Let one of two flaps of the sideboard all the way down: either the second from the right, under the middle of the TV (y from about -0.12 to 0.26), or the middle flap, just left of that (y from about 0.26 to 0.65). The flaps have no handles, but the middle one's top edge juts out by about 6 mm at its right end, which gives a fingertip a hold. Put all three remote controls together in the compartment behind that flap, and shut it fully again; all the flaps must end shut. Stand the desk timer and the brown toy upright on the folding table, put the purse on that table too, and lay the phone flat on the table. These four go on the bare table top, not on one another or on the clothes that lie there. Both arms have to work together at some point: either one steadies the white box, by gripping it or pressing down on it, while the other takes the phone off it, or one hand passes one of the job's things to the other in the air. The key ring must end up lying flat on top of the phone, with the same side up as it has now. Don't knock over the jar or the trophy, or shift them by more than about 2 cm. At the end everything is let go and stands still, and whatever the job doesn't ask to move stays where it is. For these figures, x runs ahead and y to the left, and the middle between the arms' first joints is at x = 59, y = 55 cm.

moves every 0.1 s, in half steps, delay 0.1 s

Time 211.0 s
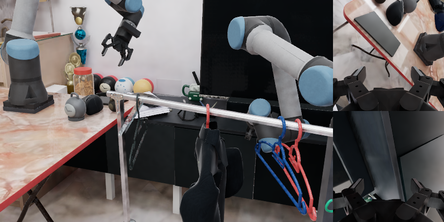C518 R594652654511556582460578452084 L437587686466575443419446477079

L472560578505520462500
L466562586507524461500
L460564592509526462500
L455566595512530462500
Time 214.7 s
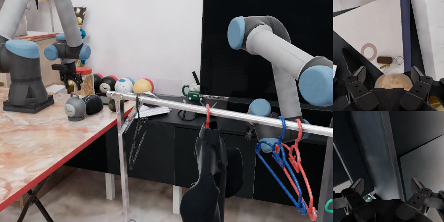C518 R594652654511556582460578452084 L371645776508599513415500552079

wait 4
L503510505
L504522507502502499500
L505532509
L504532507502504499500
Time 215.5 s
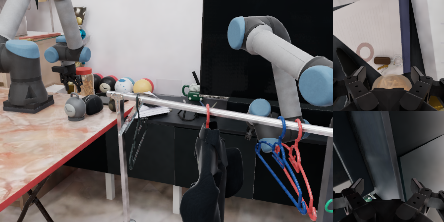C518 R594652654511556582460578452084 L371648776508599513415500553079

L504524507
L502524503
L501528502
L500528500
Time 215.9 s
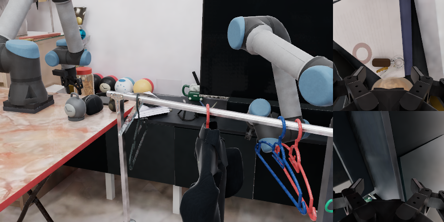C518 R594652654511556582460578452084 L371653777509599513416500553079

L502522499
L501516502
L501514502
L501510502
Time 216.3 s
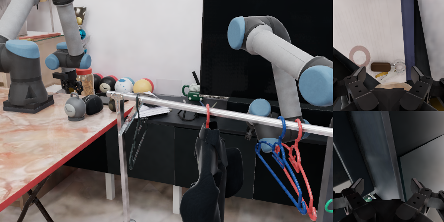C518 R594652654511556582460578452084 L371656777509599513416500553079

L502506499
L502504499
L502502499500500500460
L502502499498500501460
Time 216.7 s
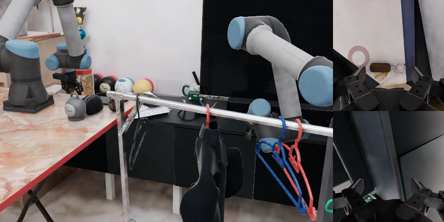C518 R594652654511556582460578452084 L371656777509599514416500553077

L502504499498500501460
L502502499500500500460
L501498497500500500460
L501500497500500500461
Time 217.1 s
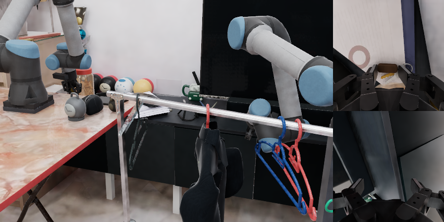C518 R594652654511556582460578452084 L371656777509599514415500553031

L501494495498500501469
L500498496498500501485
L501496497
hold
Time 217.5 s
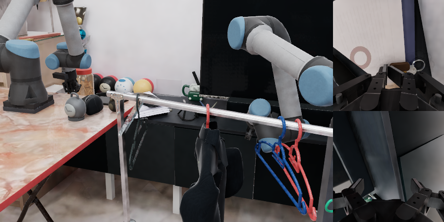C518 R594652654511556582460578452084 L371655777508599513415500553004

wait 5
L501460495
L502422487
L514392466
L526392447
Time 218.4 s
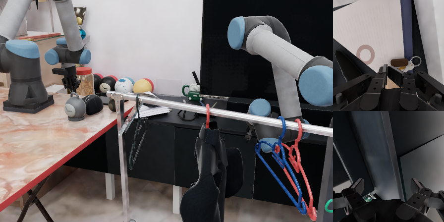C518 R594652654511556582460578452084 L372645774508599513415500553004

L538394428
L540398424
L543402420
L542402423
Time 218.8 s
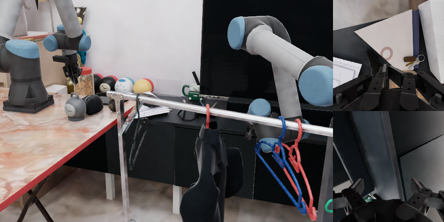C518 R594652654511556582460578452084 L379626760508599513415500553004

L541402421
L541402421
L540408424
L540412427
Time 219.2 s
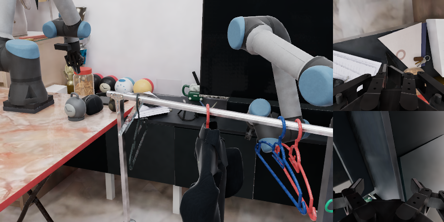C518 R594652654511556582460578452084 L387608746508599513415500553004

L524446455
L509476480
hold
hold
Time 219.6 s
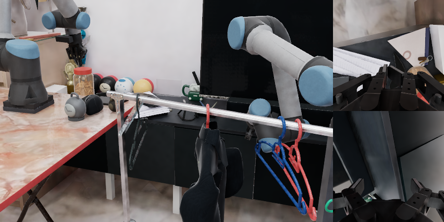C518 R594652654511556582460578452084 L390601740508599513416500554004

L500500500500500500540
L500500500500500500540
L500500500500500500540
L500500500500500500540
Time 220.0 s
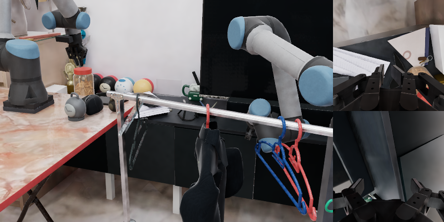C518 R594652654511556582460578452084 L390601740508599513416500554028

L500500500500500500540
L500500500500500500540
L500500500500500500531
L500500500500500500519
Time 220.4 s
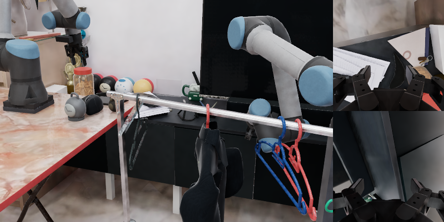C518 R594652654511556582460578452084 L390601740508599513416500554074

L500500500500500500508
hold
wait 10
L499504505500504500500
L495518519499510503500
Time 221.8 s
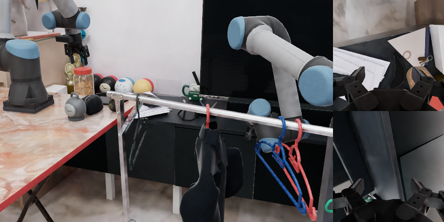C518 R594652654511556582460578452084 L390602740508599513416500554082

L491536538499520505500
L484558559498530508500
L475578571496538509500
L466598579495542510500
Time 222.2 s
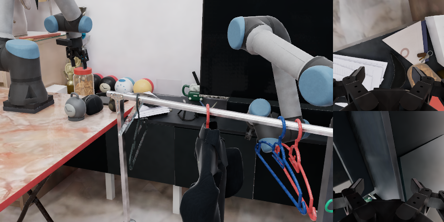C518 R594652654511556582460578452084 L387611749506599510426497568082

L459612579492546510500
L452622576492548510500
L449626566491546508500
L449622555492542507500
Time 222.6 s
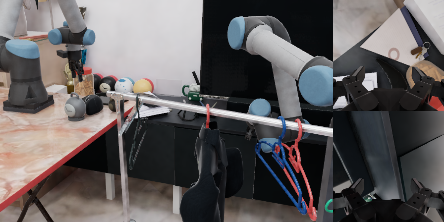C518 R594652654511556582460578452084 L379632763502600504450497586082

L452610541493536504500
L459588529495528503500
L474558518497518502500
L489526509498508501500
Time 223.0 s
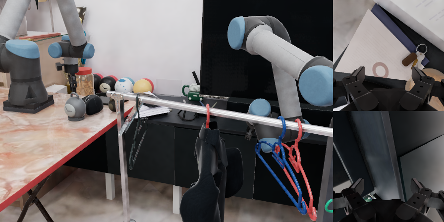C518 R594652654511556582460578452084 L372649769500600500467500594082

L497508502
hold
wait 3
L500514500
L500526500
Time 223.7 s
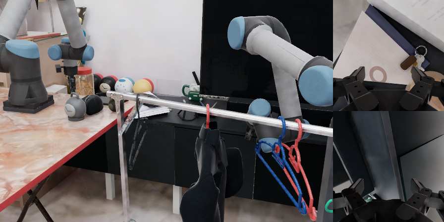C518 R594652654511556582460578452084 L371650769500600500468500595082

L501534497
L501532497
L501530497
L502524499
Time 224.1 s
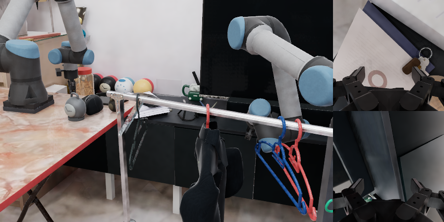C518 R594652654511556582460578452084 L371656769500600500468500595082

L502520499
L502512499
L502510499
L503506498
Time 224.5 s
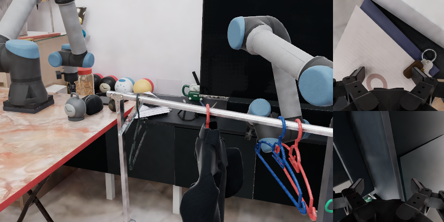C518 R594652654511556582460578452084 L371658769500600500468500595082

L503504498
L510502489
L515502479
L522502470
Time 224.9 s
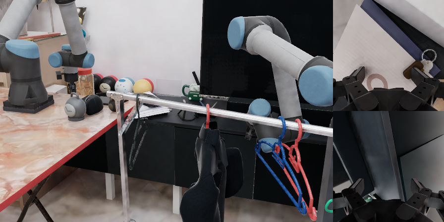C518 R594652654511556582460578452084 L372659767500600500468500595082

L523500472
L524498474
L524498474
L523496472
